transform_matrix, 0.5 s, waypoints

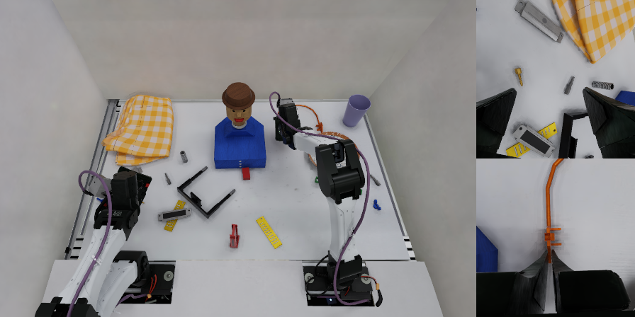R 555 -168 23, 76 6 -65, 8 -100 0, 4. L 255 346 103, 68 43 -59, 73 -45 52, 96. Camera -139 -17 935, 53 2 -85, 1 -100 -2
right matrix: 0.647 0.078 0.758 0.555 0.054 -0.997 0.057 -0.168 0.761 0.004 -0.649 0.023; gripper: 0.004
left matrix: 0.042 0.729 0.683 0.255 0.786 -0.446 0.428 0.346 0.617 0.519 -0.592 0.103; gripper: 0.096

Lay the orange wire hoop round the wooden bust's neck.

right matrix: 0.645 0.077 0.760 0.552 0.049 -0.997 0.059 -0.173 0.762 -0.001 -0.647 0.068; gripper: 0.000
left matrix: 0.042 0.729 0.683 0.255 0.786 -0.446 0.428 0.346 0.617 0.519 -0.591 0.104
